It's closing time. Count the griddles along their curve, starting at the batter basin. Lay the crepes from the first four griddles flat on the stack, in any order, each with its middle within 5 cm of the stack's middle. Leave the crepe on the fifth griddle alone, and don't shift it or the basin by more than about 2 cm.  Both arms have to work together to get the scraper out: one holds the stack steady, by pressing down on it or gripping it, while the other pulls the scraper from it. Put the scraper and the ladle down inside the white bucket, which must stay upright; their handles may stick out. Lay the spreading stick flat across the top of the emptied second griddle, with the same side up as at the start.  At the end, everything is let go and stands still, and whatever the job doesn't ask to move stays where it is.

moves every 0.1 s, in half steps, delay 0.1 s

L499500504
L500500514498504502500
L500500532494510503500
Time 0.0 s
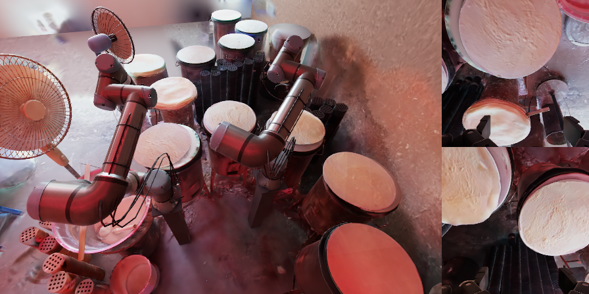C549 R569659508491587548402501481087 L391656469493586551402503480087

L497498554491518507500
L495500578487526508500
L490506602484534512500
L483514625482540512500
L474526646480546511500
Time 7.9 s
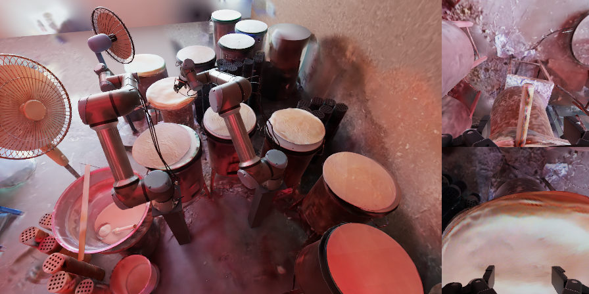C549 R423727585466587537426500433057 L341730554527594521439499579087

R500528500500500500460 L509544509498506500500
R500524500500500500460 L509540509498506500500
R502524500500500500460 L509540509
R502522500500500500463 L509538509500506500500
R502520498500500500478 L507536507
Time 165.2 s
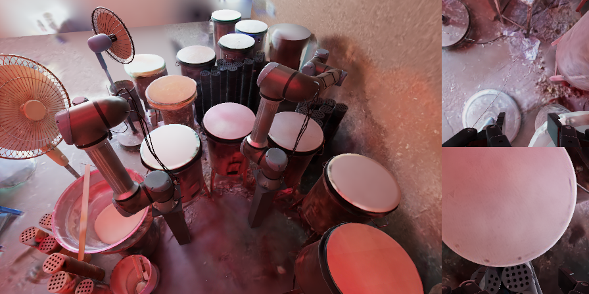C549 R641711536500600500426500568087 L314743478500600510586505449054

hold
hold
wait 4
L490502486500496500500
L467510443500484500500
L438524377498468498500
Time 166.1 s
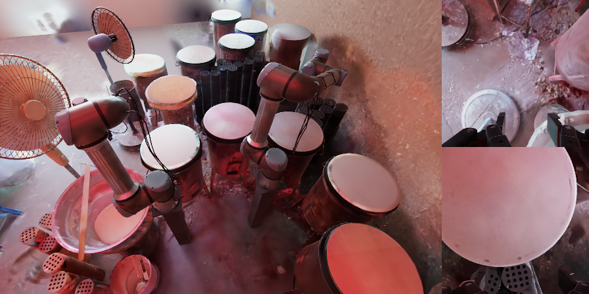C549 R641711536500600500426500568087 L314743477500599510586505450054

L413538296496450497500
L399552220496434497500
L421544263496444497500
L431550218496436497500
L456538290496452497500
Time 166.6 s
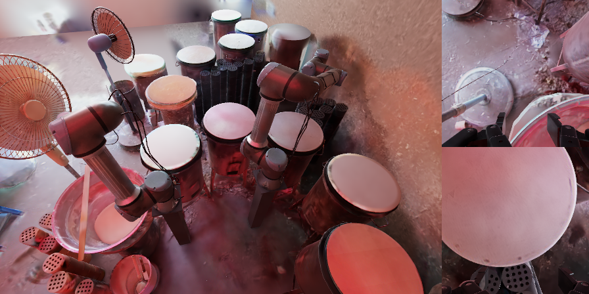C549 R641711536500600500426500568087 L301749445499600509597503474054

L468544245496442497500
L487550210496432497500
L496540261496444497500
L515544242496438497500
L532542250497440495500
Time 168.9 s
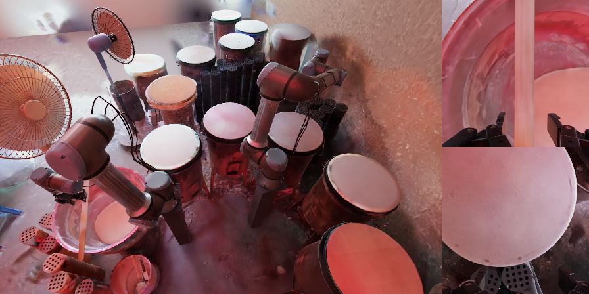C549 R641711536500600500426500568087 L303765375498600505595500531054

L502552500498500500500
L502552500
L502552500
L502552500
L502550500
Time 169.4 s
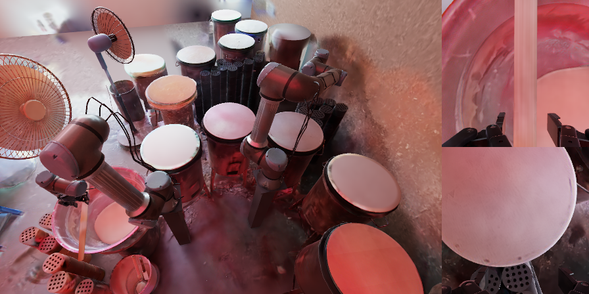C549 R641711536500600500426500568087 L303772375498600505595500531054

L502548500
L502540500
L502530500500500498460
L502520500500500498460
L502512500500500498460
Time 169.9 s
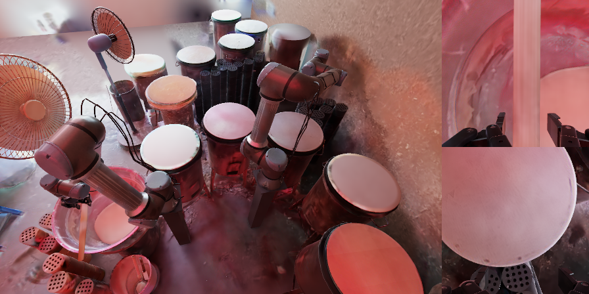C549 R641711536500600500426500568087 L303778376498600504595500531054

L500506500
L500504500500500500461
L498504500498500500467
L498502500498500500467
L498502500498500500467
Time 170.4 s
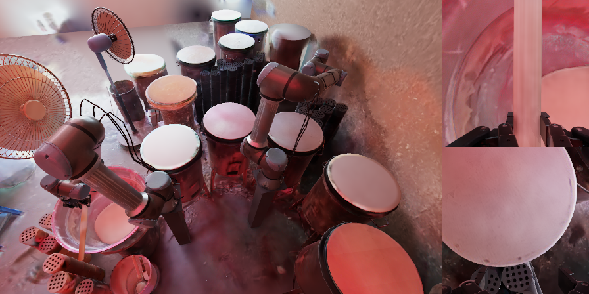C549 R641711536500600500426500568087 L304779376499600504595500531034

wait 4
L498490500
L498478500
L498466500
L500456500
L500452500
L500450500
L500452500
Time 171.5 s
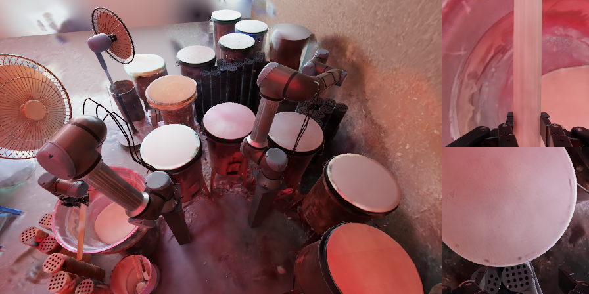C549 R641711536500600500426500568087 L304773375499600504595500531034

L498464500
L498476500
L498486500
L498492500
L498494500
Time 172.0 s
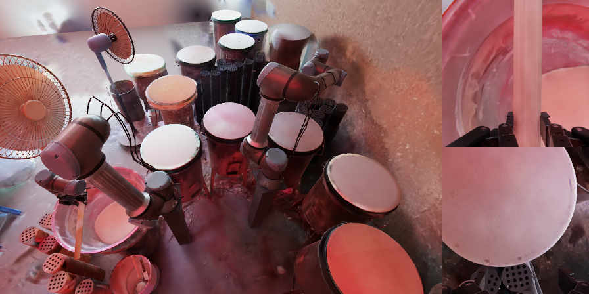C549 R641711536500600500426500568087 L304769375499600504595500531034

hold
hold
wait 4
L500500512
L498492542502504500490
L500478589504510499490
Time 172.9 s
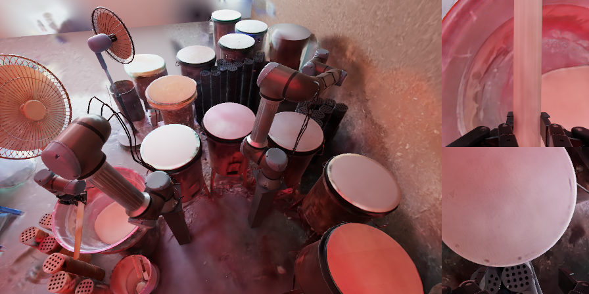C549 R641711536500600500426500568087 L303769376499600504595500531034

L504462646506516497490
L514444706509522493490
L535428759511528491490
L535440715509524491490
L562430745510528489490
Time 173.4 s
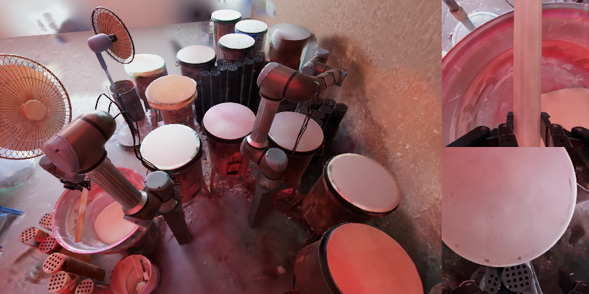C549 R641711536500600500426500568087 L305762403502600508598496521034

L597418769508532487490
L586432717506526489490
L624418747506530487490
L599438679503522490490
L641422707504528486490
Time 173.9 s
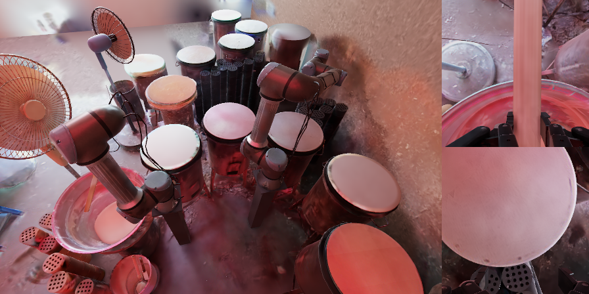C549 R641711536500600500426500568087 L316752435508599510599491508034

L685406725504532484490
L659422683504526486490
L700408691502530484490
L653432634500522488490
L691420639498526486490
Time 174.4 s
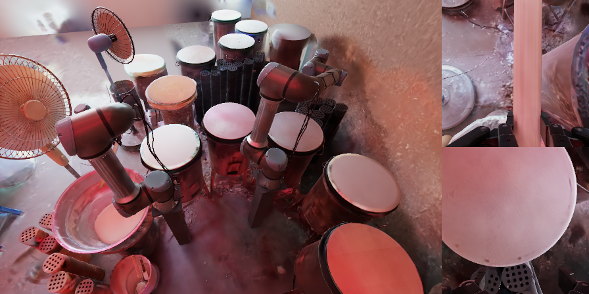C549 R641711536500600500426500568087 L339740465517598510598484493034

L722410635498530486490
L685426606498524488490
L707420597496526487490
L709420581496526487490
L709422567493526489490
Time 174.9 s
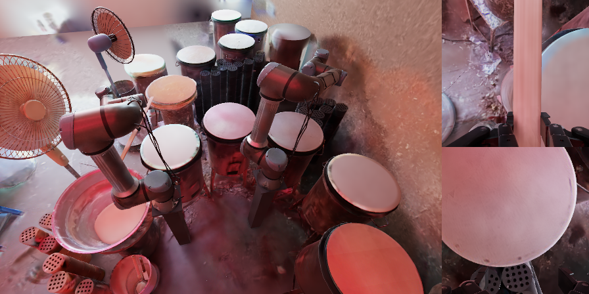C549 R641711536500600500426500568087 L368728484525597506595477480034

L689430550495522489490
L647444532495518491490
L598464519497510494490
L557478510499506496490
L530488504
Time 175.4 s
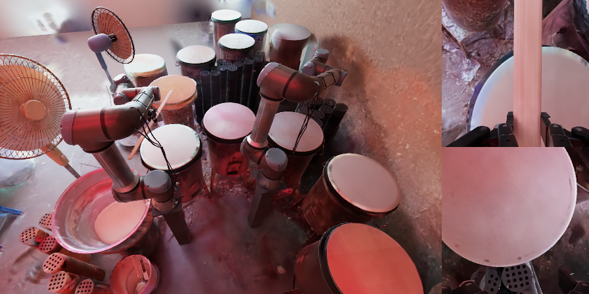C549 R641711536500600500426500568087 L394718492530595501591472470034

L516494502
L508496501
L504498501
hold
hold
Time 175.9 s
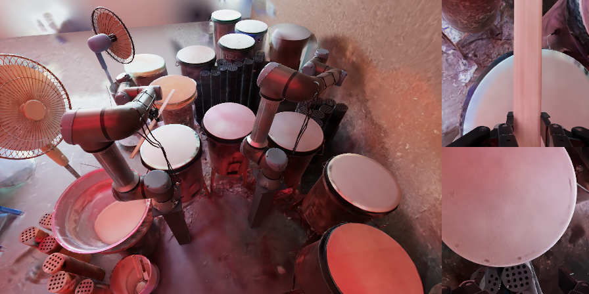C549 R641711536500600500426500568087 L396718492530595501591471470034

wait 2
L509502511498500502490
L537504541497502506490
L583512584492504511490
L644522631490506517490
L715532668489508523490
L687528640491506519490
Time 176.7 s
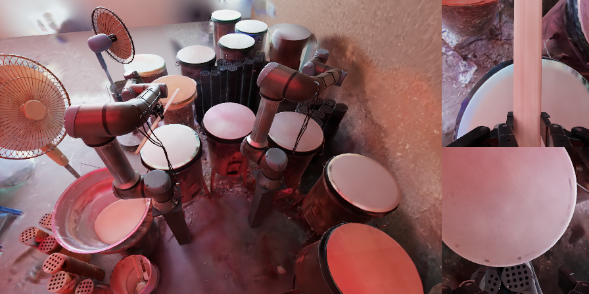C549 R641711536500600500426500568087 L408719503526597497592474469034

L746538650495508524490
L689530606498506518490
L755542613499508522490
L699534581500506516490
L771548583501506520490
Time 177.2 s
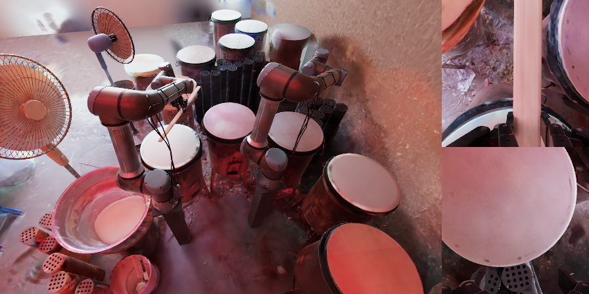C549 R641711536500600500426500568087 L438723521516598494593483467034

L712540557502504516490
L778552552506504519490
L714542533504504515490
L763552522508504515490
L700542511507504511490
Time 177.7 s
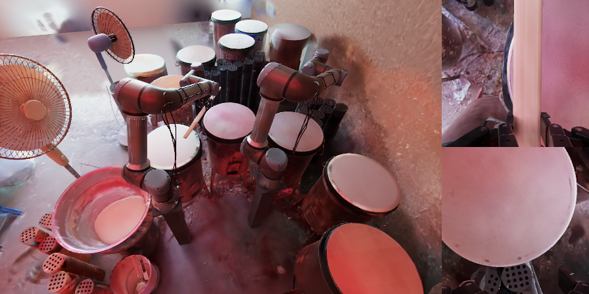C549 R641711536500600500426500568087 L474729531507600495593491464034

L732548497509504511490
L728550485509504511490
L700544481507504509490
L646534483505502507490
L590522488503502505490
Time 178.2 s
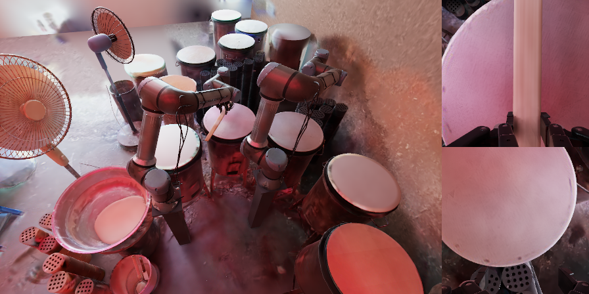C549 R641711536500600500426500568087 L507735530502600499592498462034

L547514494
L523508497
L510506499
L504506501
L502504500
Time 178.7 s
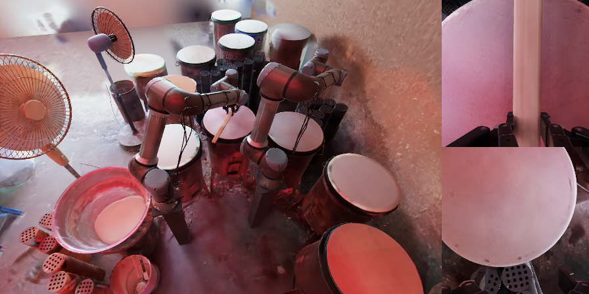C549 R641711536500600500426500568087 L516737529500600500592500461034

L500504502
hold
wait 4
L498510500
L498522500
L498534498
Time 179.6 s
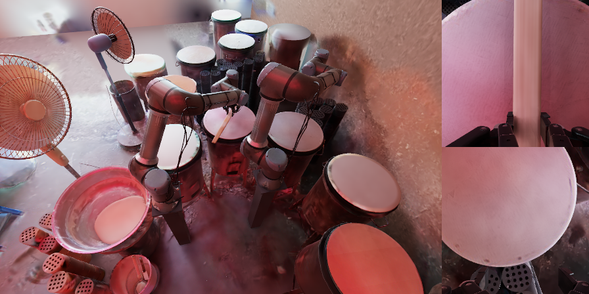C549 R641711536500600500426500568087 L516738530500600500592500461034

L498544498
L498546498
L498540498
L498528498500500500521
L498518498500500500521
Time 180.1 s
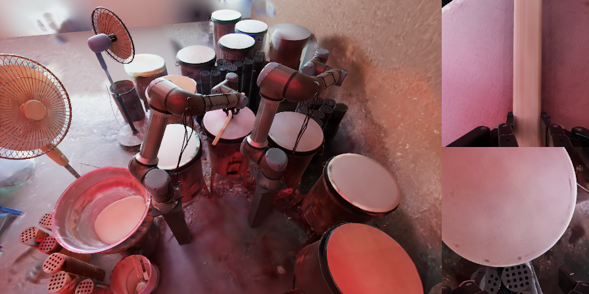C549 R641711536500600500426500568087 L516744529500600500592500461034

L500510498500500500521
L500506498500500500521
L500504498500500500516
L500504498
hold
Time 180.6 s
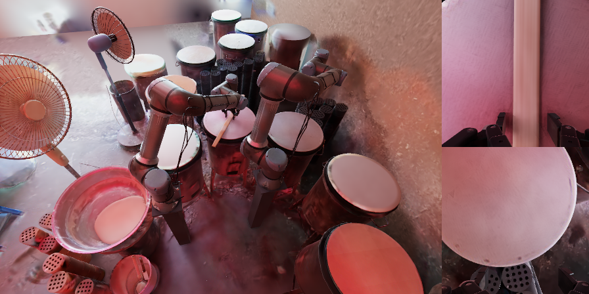C549 R641711536500600500426500568087 L516745529500600500592500461054

hold
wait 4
L500488500
L500476500
L500464500
L500452502
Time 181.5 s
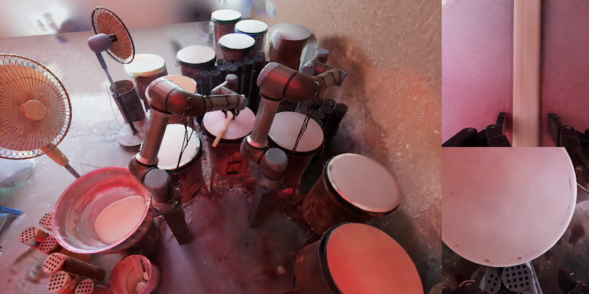C549 R641711536500600500426500568087 L516744529500600500592500461054

L500446502
L500444502
L500442502
L500448502
L500460502
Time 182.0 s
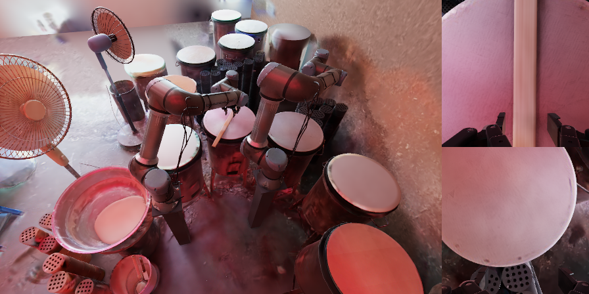C549 R641711536500600500426500568087 L516738529500600500592500461054

L500472502
L500482502
L500488502
L500492502
L500496500
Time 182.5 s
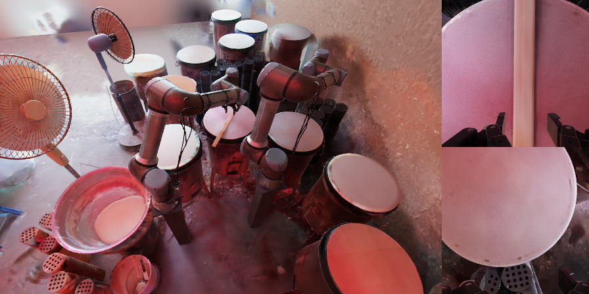C549 R641711536500600500426500568087 L516734529500600500592500461054

hold
hold
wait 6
L485470494
L447394475
L393300441
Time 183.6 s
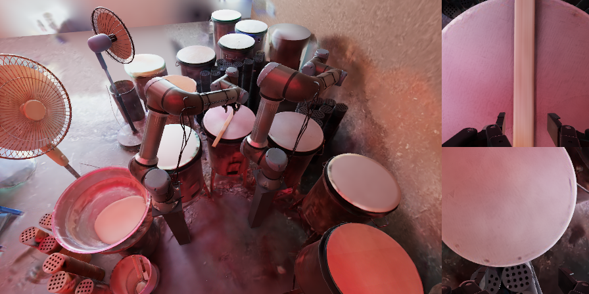C549 R641711536500600500426500568087 L515733529500600500592500461054

L401314444
L362264415
L392324431
L373308410
L384336416
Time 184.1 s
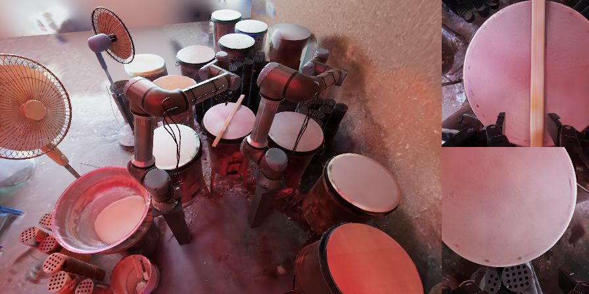C549 R641711536500600500426500568087 L498702519500600500592500461054

L412378432
L440420453
L467456473
L484478486
L493490493
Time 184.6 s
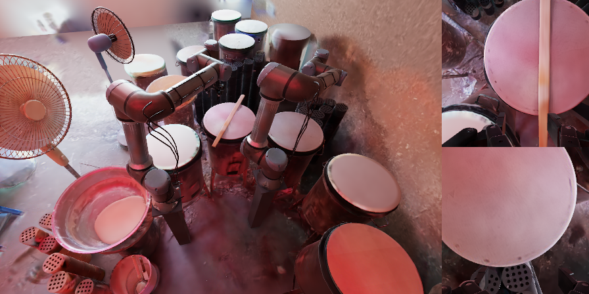C549 R641711536500600500426500568087 L488687511500600500592500461054

L497494495
L498498498
hold
hold
hold
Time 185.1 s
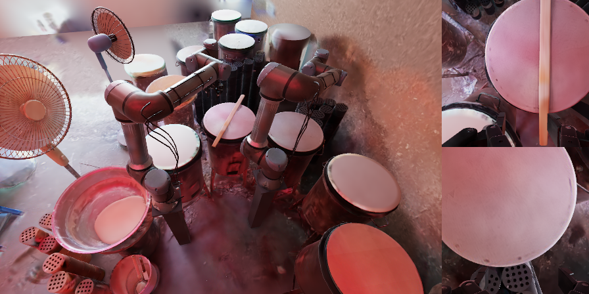C549 R641711536500600500426500568087 L487686510500600500592500461054

hold
hold
hold
hold
hold
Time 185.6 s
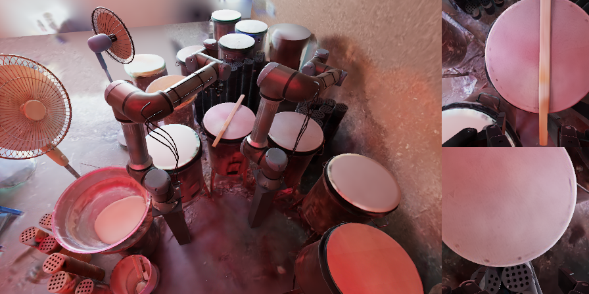C549 R641711536500600500426500568087 L487686510500600500592500461054

hold
hold
hold
hold
hold
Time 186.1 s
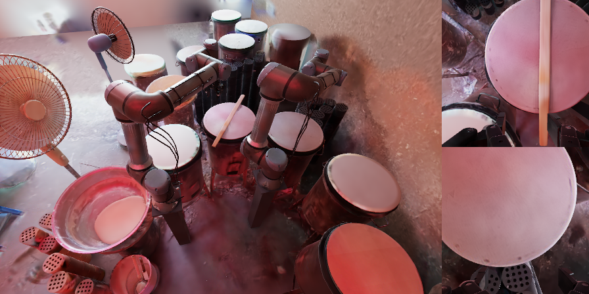C549 R641711536500600500426500568087 L487687511500600500592500461054

done
